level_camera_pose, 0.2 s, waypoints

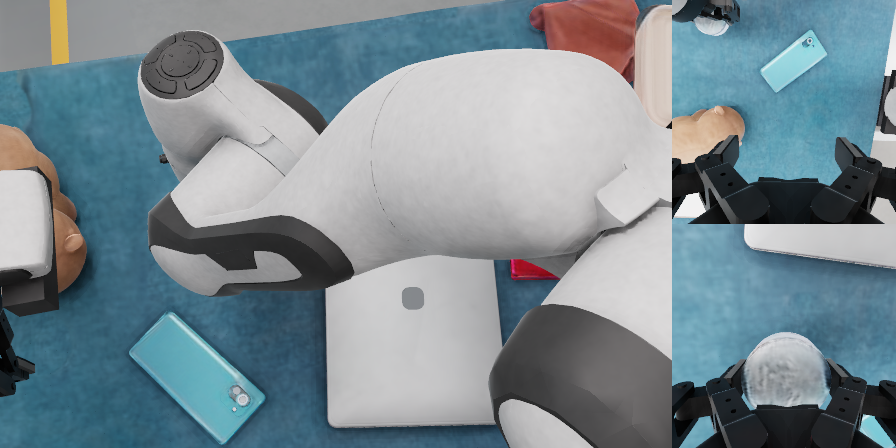R -121 835 331, 1 100 0, 15 0 -99, 64. L -258 589 145, 1 100 0, 19 0 -98, 85. Camera 905, 0 94 35, 100 0 0
R470709333501600500515500401064 L435647286501600500519500402085

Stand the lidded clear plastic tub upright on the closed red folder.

R469709333500600500515500401024
